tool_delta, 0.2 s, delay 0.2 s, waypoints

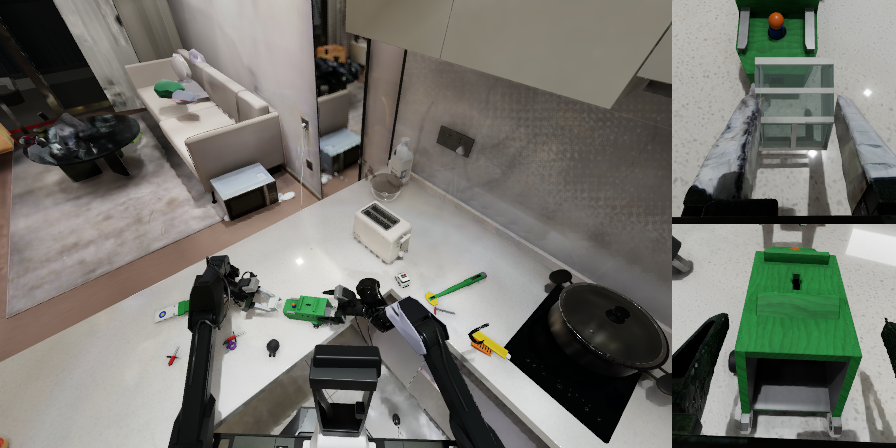R -47 894 475, -94 27 19, 19 -1 98, 89. L -235 901 491, 87 47 -12, -15 3 -99, 44. Camera 966, 0 72 70, 100 0 0

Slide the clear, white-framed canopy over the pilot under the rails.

R499496531501501500499 L499500501500499500486
